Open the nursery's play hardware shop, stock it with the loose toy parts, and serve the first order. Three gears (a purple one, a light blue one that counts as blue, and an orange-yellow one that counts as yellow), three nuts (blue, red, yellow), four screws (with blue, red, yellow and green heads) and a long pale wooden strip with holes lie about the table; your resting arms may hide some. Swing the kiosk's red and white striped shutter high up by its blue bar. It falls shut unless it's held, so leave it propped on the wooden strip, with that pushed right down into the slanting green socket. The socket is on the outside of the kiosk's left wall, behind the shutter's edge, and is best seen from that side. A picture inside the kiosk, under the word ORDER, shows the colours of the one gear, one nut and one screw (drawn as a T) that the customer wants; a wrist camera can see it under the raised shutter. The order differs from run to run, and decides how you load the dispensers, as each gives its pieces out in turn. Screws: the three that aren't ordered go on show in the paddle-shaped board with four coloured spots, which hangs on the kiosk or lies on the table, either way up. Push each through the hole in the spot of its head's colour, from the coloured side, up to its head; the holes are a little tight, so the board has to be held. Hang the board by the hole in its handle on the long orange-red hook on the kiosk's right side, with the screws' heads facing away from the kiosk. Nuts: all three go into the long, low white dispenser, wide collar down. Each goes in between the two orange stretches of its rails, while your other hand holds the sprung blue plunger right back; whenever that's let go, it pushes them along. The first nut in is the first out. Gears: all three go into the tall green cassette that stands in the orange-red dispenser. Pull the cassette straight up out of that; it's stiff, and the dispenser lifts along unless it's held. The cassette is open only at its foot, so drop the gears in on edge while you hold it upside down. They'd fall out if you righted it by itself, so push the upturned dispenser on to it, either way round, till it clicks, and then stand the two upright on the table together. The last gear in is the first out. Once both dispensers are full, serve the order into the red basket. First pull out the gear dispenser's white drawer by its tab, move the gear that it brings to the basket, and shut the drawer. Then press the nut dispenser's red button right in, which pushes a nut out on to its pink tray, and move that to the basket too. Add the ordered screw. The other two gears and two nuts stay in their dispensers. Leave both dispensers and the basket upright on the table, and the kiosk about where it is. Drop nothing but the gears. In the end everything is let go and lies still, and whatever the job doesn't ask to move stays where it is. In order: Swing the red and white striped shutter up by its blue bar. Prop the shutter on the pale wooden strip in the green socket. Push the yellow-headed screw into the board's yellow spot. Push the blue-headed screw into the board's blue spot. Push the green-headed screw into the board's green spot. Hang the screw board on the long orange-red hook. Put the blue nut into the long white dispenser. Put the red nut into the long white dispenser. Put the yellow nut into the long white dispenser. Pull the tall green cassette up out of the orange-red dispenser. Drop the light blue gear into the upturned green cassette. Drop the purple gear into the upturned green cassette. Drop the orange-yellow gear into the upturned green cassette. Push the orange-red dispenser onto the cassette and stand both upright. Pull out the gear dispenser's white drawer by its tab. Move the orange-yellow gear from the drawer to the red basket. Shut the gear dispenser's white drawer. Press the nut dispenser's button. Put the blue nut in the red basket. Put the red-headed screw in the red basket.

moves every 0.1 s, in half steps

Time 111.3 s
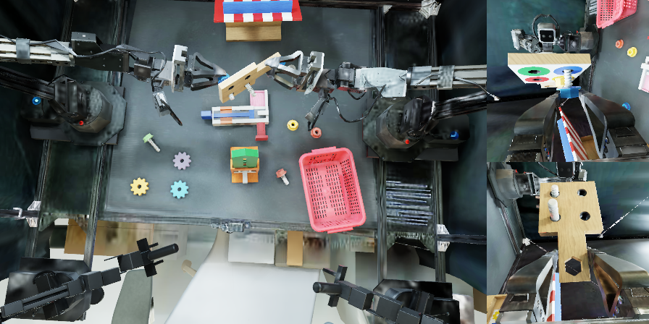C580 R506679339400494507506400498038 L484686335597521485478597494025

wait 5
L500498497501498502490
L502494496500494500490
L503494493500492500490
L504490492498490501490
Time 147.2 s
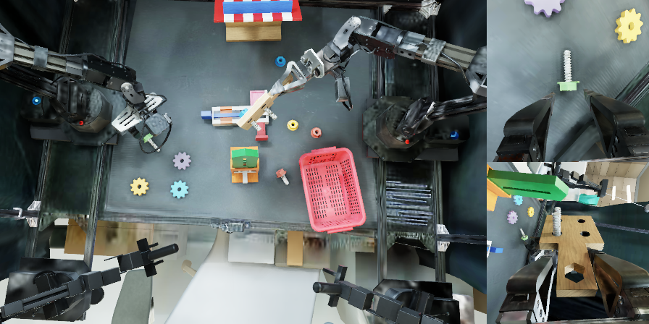C580 R511684324424528442484404475038 L419752318498592461434470431039

R497586510534522468490 L491530487
R470584520538526470490 L491526491
R434566521538524480490 L494516495
R410546519535522490490 L494508495
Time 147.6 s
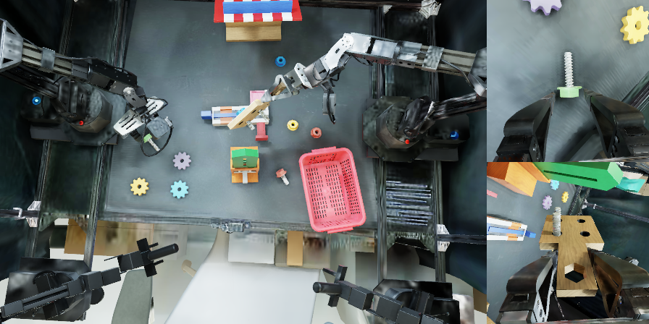C580 R505698326423551461464415461038 L419755317499592461434470431039

R416522514528514497490 L495504496
R434508508520510500490 L492504496
R462496505512506503490 L494502499
R479492505507504503490 L497500500
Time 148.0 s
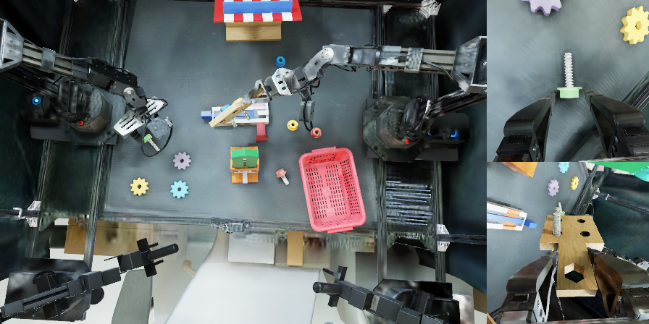C580 R496702327422556471460420455038 L419755317498592461434470431039

R490488503 L494502499500502503473
R492488503 L496500498500502503473
R494488502 L497500500500502500484
R494488502 L499500498500502500489
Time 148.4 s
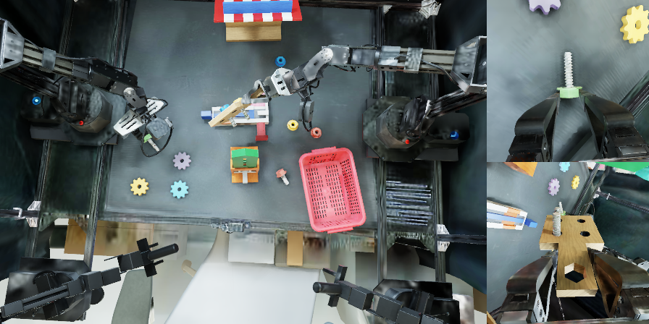C580 R495702327422556471460421455038 L419755317498592461434469431024

R492488503 L499500498500502500489
R492488503 L497500500500502500489
R492488503
R492488503
R494488502
R496492501
R496494501
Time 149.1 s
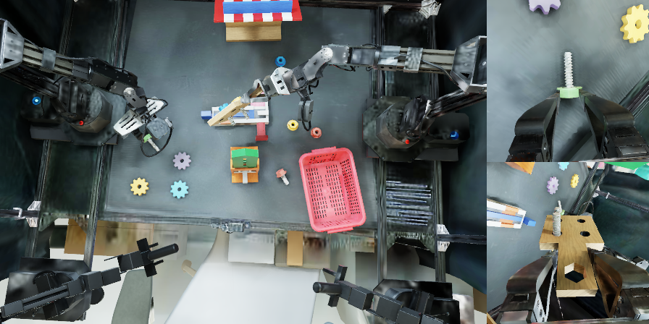C580 R495701327422556472460421454038 L419755317498592461434470431024

R498496501
L499492498
R497494500 L499482498
R499496498 L507464503500500497490
R499496498 L517450507503502493490
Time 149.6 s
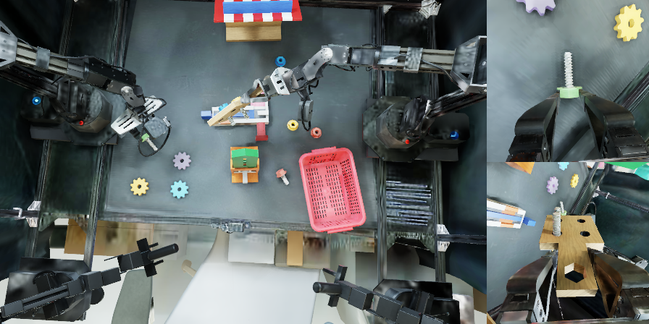C580 R495701327422556472460421454038 L418752317498592462433470432024

R497496500 L544440523513508481490
L565438535521512468490
R497494500 L594432548530516453490
R498494501 L612426555537520441490
